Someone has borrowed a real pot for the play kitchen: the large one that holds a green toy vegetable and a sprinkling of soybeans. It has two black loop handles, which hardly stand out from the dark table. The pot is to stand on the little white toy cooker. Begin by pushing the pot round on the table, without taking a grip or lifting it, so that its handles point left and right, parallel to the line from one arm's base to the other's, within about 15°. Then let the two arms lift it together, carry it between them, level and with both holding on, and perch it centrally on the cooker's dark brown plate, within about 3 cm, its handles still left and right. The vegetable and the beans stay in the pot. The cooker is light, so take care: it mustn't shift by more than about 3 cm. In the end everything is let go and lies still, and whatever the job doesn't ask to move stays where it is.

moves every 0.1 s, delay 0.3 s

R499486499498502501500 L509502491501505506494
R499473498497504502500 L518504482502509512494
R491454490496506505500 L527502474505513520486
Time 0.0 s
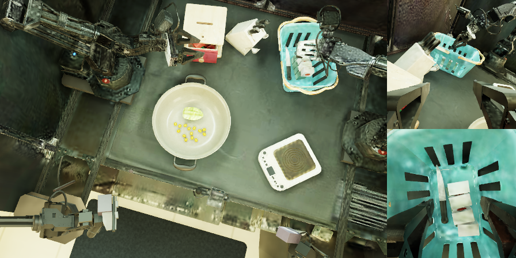C576 R597745379498586550600505495063 L506726371597521510482538591062

R484442483495507507500 L532501468507516524489
R473445470494508508500 L530500468509518527483
R464454460494507508500 L526500471510517528488
R457467453494507508500 L520502481513515529483
R455475451494507508500 L517502487515514528488
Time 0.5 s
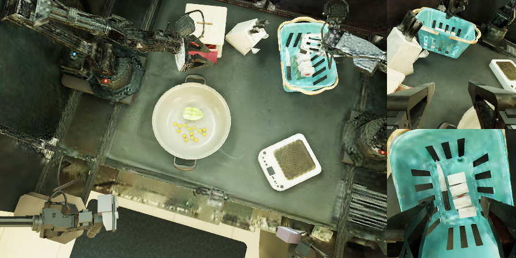C576 R596733375501590543599506486063 L515730362588547497488528595045

R453482452494507508500 L512508495515511529490
R451488452493507507500 L510512500516510528500
R450492453493507507500 L508513505515508524500
R449493453493507507500 L506513508515506521500
R448495454493507506500 L504510508512504516500
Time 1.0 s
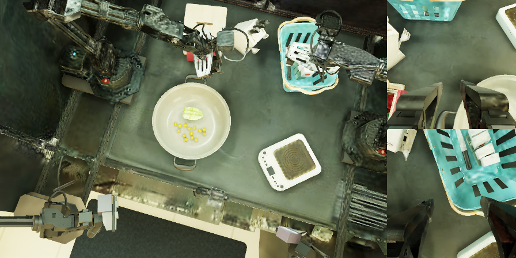C576 R577723353496594533594514470063 L522737356551586496501504600023

R447495455493506507500 L504507507510503512500
R446496455492507507500 L504502505506502507500
R446497456492507507500 L504498503504501504500
R445497457493507507500 L503494501
R444497459493507507500 L503493499
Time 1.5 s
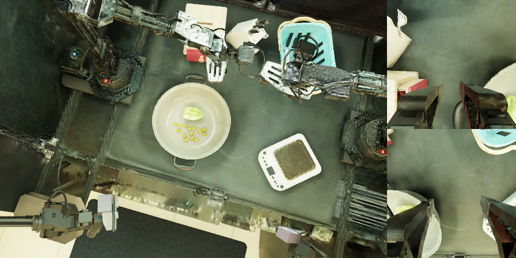C576 R558723336493597524589517458063 L523745360526596509508489599022

R451496466494506507500 L503491498
R458496472494504506500 L504490498500501497500
R474494482496502505500 L503490498500500497500
R487492490498501504500 L503490498500500497500
R494490494 L503490497500501497500
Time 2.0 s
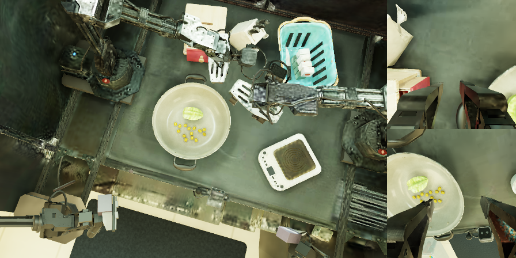C576 R536725320488598515582518445063 L523746361522597511509486599022

R496490496 L503490498500500497500
R497491496 L503490497499500497500
R497491496 L503490497499500497500
R497491496 L503491498499500497500
R497491496 L503490497499500497500
R497492496 L503490498499500497500
R498493497 L503490498
R499495498 L503490498500500497500
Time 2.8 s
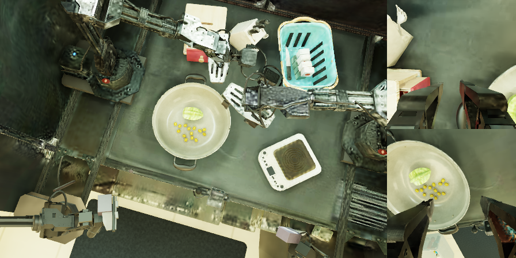C576 R532726318486598513580519443063 L523746361522597512509486599022

R499494498 L503491498500500497500
R499495498 L503491498
R499495498 L503490498499500497500
R499495498 L502490497499500497500
R499495498 L503490498499500497500
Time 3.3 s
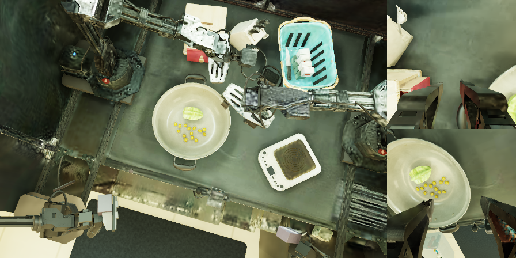C576 R532725317485598513580519443063 L523746361522597512509486599022

R499495498 L503490498499500497500
R500495499 L503490498499500497500
R500495499 L503490497499500497500
R500496499 L503491498
R500495500 L503490499500500497500
R500496500 L503490498500500497500
R500496500 L503490498
R500496500 L503490498499500497500
R500496499 L502490498499500497500
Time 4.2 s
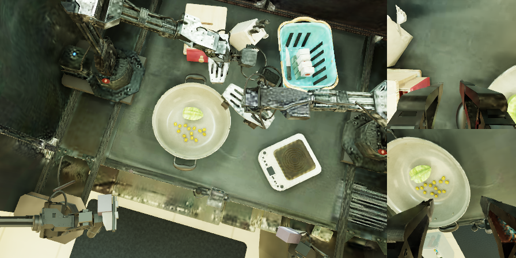C576 R531725317485598512580519444063 L523746361522597512509486599022

R500496500 L503490498499500497500
R500496499 L503490499499500497500
R500496500 L503491499
R496504491500496500495 L499496497500500497500
R491513481500492501495 L495501496500500497500
R488523474500489500489 L494508496500500498492
R487533472501487499491 L495510496499500498492
R489538473501487498495 L497511497499500497495
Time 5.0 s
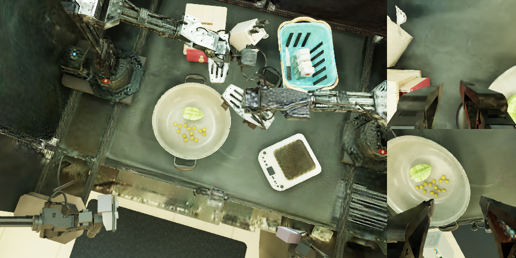C576 R531725315484598512581520445060 L523747361523597512509486599022

R491540476500487498491 L497516498
R492543478500487497492 L497521498
R493544480500488497495 L498521498
R496542484500489498495 L491517499
R498540488500490498495 L485512499
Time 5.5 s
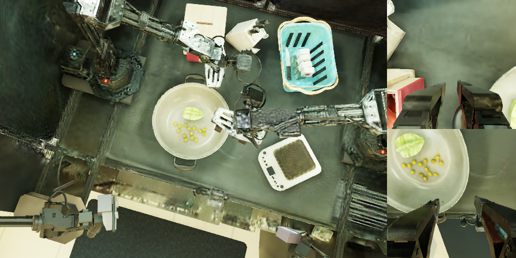C576 R524737303480598509590522463043 L521756360524597511509486599015

R500527494500494498500 L473505504500494500500
R502517498501497498500 L466497507500489500500
R503510499 L475492505500491499500
R504510500 L472492505500489500500
R504509501 L466494505500484501500
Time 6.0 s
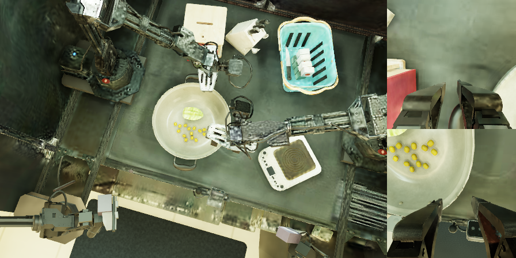C576 R522748298479598506594522473039 L512764362521597513503486599015

R504509501 L474494503500489500500
R504509501 L472494502500488500500
R504508500 L466495502500484501500
R503507501 L474495501500489501500
R503508501 L471497499499489501500
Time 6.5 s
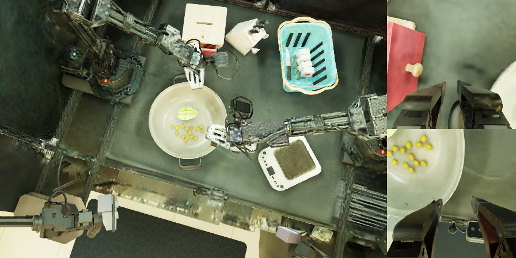C576 R522748298479598506594522474039 L501763364516597517486486598015

R504508501 L465497498499484501500
R504508501 L473497497499488501500
R504508501 L472497495499488501500
R503507501 L466498493499484502500
R503507500 L472498494499489502500
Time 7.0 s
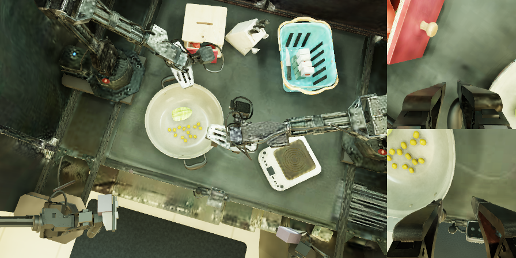C576 R522748298479598506594522474039 L488762364510598519465486593015

R504508501 L471498492499488502500
R504508501 L466499490499484502500
R503507501 L474499492499489501500
R503508501 L472499489499488502500
R503507501 L467499486498484502500
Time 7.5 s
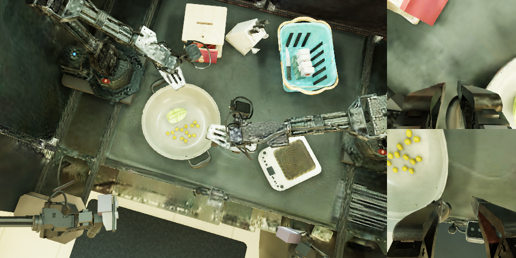C576 R522748298479598506594522474039 L477762361504598519446486583015

R503507501 L474500488499489502500
R503507500 L474500487499488502500
R503506501 L470500482498484502500
R502505500 L475500486498489502500
R501502501 L474500484498489502500
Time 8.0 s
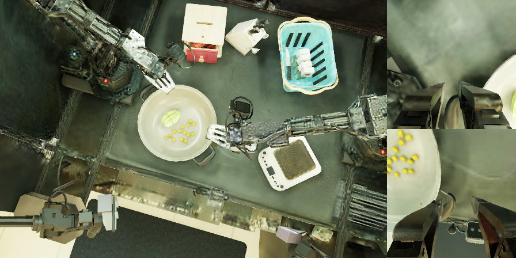C576 R522749298480598507594521474039 L465762355498598517431486571015

R501502500 L471500480498484503500
L477500484499489502500
L477500482498489502500
L475501478498484502500
R501502500 L479501483499489502500
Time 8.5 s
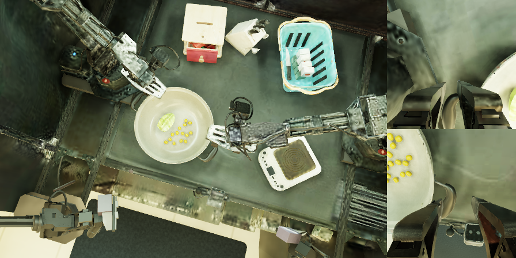C576 R522750298481598507594520474039 L455762347493599513417487554015

L480500480498489501500
L480501477497486500500
L482501480497489501500
L485501482497491498500
L488501483497490496500
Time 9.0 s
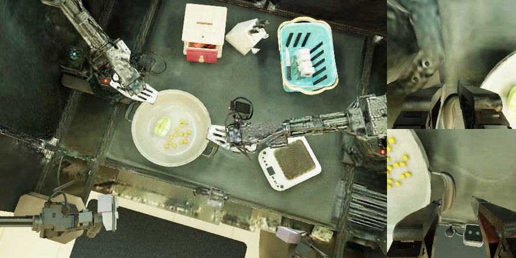C576 R522750298481598507595520475039 L447762338490599508408488536015

L489501487498494496500
L496501495498498495500
L503501500498499492500
L507501502498500490511
L508502503498500490511
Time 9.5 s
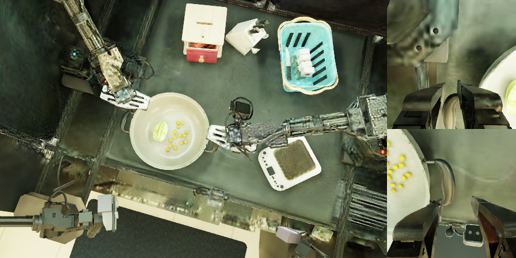C576 R522750298481598507595520475039 L442762329495600502403494523015

L509502504499500491507
L507501503499501494500
L505501501499501493514
L506502499498500491514
L506503497498501490508
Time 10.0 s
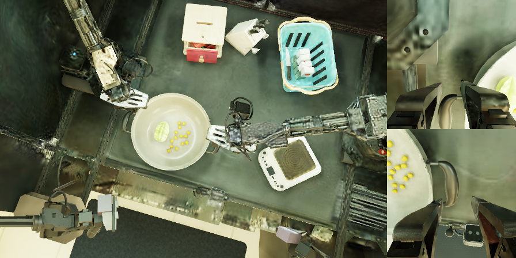C576 R522750298481598507595520475039 L446763329508600499403508522025

L505502498499501492500
L503501499500501495500
hold
L500501502
L500502503
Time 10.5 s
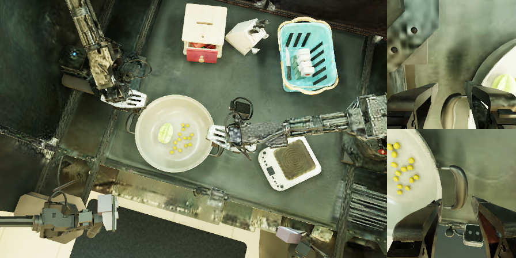C576 R522750298481598507595520475039 L449763328520598496405520522038

L500501503
L499501503
L500501503
L499502503
L500501502
L500501502
L499502503
L500501503
L500501503
L499501503
L500501503
L499502503
L500501502
L499502503
L499501503
L500501503
L500501503
L499501503
L500501503
L500501502
L499501502
L500501503
L498487501500500500500
L497474499499500500500
L494471493499503500500
L492476489501505500500
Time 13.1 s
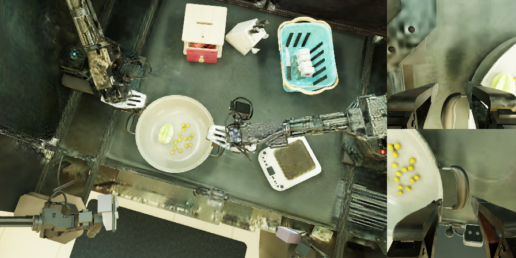C576 R522750298481598507595520475039 L449763328521598496405521522038

R501504502 L490485480501504500500
R502508504500500499500 L490491472
R503510505 L492498476
R503511505 L495502482
R503512504 L498506493
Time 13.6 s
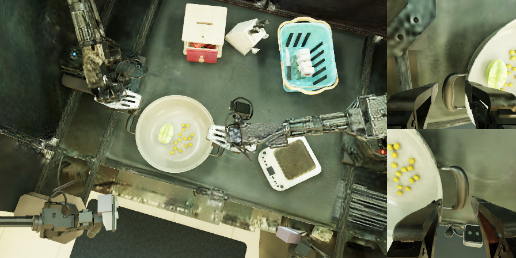C576 R523751298481598507595520475039 L446754323521598495406521525038

R502512504 L499509500501500500500
R500512504 L499511503
R500513504 L499513504
R500517504 L499516503
R501520504 L499520503
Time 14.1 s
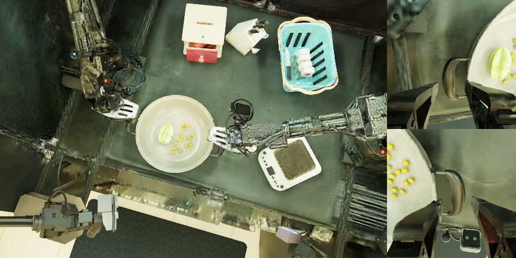C576 R524755298481598507595520475039 L444757318521598496406521526038

R500516504 L499516503
R501512505 L499511503
R499507505500501499483 L501506503501500500484
R499505505500501499483 L501503503501500500484
R499504504500502499480 L501502503501500501480
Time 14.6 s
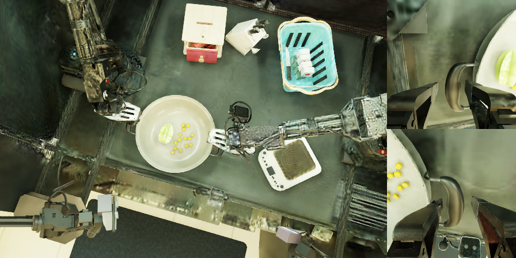C576 R523760298481598506595520476039 L444763318520598496406521526038

R501506501500501498487 L498503504501500501487
R501505501500501498488 L498502504501500501487
R500504501499501498488 L498501503501500501488
R501499500 L498495503
R501493500 L498490503
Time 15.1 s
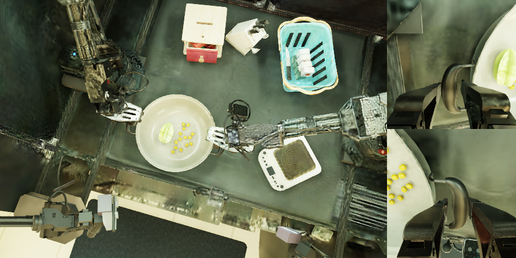C576 R522761299480598507595521475025 L446763317522598495406522525026

R500485499500501500490 L498482501
R500478497 L497475497
R501480497 L498481497
R501485497 L498488497
R500489497 L497494497
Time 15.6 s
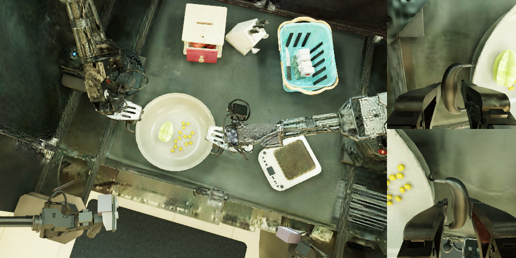C576 R522759300481598507595520475025 L446760319521598498406521526026

R500490497 L497495497
R500490497 L497495497
R499490497 L497495497
R500490498 L497495497
R500491497 L497495497
R500490497 L497495497
R500491498 L498496497
R500491497 L497497498
